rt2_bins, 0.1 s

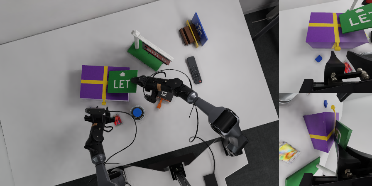R 420 86 145, 43 79 -44, 22 38 90, 7. L 334 270 113, 61 -21 -77, -32 -95 0, 41. Camera 223 105 1470, 10 -2 -99, -27 -96 -1

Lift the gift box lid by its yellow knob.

0 128 128 127 127 128 129 255 128 128 128 128 128 128 153
